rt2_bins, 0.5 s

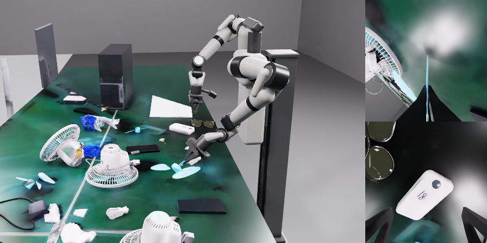R 212 -285 123, 8 1 -100, 4 100 1, 78. L 318 268 85, 69 -2 -73, -61 53 -59, 1. Camera 477 1802 824, -9 -93 -34, -100 10 0

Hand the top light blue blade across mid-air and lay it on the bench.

0 114 96 116 127 136 113 50 123 144 108 128 132 161 255
